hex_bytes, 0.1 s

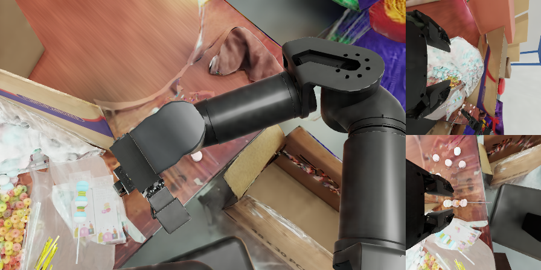R -72 819 161, -6 99 9, -80 0 -60, 39. L -498 594 -55, 4 58 81, 100 0 -5, 82. Camera 863, 8 95 31, 100 -9 0

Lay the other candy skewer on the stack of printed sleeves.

7F98088427EF805803973800800800800800800000
